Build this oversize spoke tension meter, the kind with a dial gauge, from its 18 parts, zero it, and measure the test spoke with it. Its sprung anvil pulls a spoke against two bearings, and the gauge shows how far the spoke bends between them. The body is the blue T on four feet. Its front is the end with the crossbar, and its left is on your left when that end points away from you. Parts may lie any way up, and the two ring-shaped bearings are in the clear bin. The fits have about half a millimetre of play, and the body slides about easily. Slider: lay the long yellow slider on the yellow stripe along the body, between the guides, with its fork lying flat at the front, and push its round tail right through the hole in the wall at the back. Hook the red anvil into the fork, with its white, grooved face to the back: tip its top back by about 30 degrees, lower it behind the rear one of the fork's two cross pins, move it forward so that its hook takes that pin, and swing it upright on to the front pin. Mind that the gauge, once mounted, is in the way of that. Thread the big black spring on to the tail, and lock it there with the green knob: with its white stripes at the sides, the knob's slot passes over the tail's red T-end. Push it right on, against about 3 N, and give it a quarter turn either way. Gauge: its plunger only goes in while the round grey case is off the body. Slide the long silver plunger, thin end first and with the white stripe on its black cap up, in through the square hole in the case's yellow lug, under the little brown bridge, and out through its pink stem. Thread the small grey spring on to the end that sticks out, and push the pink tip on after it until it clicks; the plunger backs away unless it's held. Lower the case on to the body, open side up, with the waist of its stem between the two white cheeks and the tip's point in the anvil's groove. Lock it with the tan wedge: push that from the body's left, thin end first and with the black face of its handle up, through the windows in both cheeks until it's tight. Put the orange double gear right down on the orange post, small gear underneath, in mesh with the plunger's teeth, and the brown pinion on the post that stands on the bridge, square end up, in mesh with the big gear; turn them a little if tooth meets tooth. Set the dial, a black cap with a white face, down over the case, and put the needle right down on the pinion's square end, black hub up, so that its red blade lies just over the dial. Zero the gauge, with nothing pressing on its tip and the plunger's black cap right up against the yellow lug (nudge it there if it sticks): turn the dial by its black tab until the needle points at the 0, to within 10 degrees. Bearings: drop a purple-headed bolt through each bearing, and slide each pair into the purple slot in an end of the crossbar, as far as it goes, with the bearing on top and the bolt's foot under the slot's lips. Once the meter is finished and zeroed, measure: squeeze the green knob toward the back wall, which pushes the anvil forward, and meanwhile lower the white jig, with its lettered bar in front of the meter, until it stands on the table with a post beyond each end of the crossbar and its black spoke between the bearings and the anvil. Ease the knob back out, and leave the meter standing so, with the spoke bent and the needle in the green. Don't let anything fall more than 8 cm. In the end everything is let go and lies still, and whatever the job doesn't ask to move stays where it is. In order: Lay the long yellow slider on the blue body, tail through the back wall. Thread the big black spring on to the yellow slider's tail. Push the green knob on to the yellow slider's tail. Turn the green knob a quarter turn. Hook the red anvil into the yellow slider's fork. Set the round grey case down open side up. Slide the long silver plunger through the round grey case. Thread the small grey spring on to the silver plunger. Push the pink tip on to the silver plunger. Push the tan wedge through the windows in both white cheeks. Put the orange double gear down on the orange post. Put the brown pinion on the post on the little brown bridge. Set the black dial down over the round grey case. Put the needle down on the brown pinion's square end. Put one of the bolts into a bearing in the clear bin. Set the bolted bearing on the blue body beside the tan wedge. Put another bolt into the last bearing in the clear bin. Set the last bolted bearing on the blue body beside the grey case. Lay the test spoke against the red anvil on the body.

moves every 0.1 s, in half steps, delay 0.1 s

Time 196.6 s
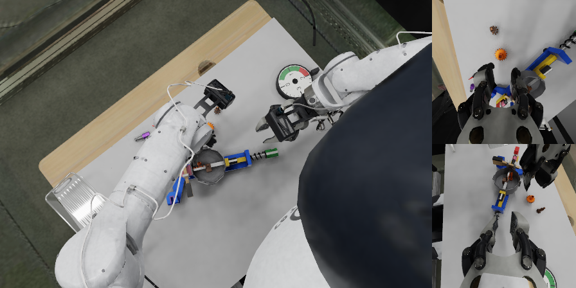C579 R527740300429558460451499587027e627646323 L493751308515597519576501435034e458651232

L505506514502494497500
L503506512501494498500
L501504508
L502500504
